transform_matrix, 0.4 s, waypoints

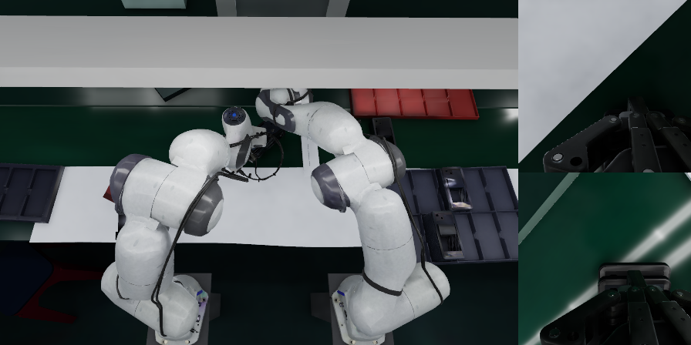R 657 -37 27, -7 8 -99, -70 -71 0, 0. L 516 89 32, 6 -7 -100, 72 69 -1, 1. Camera 2 39 1184, 36 0 -93, 1 -100 0
right matrix: 0.706 -0.705 -0.071 0.657 -0.701 -0.709 0.076 -0.037 -0.104 -0.004 -0.995 0.027; gripper: 0.000
left matrix: -0.687 0.725 0.057 0.516 0.721 0.689 -0.073 0.089 -0.092 -0.009 -0.996 0.032; gripper: 0.001

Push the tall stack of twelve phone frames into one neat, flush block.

right matrix: 0.692 -0.718 -0.076 0.670 -0.714 -0.697 0.074 -0.048 -0.106 0.003 -0.994 0.027
left matrix: -0.692 0.718 0.074 0.507 0.715 0.696 -0.070 0.101 -0.102 0.004 -0.995 0.028; gripper: 0.000
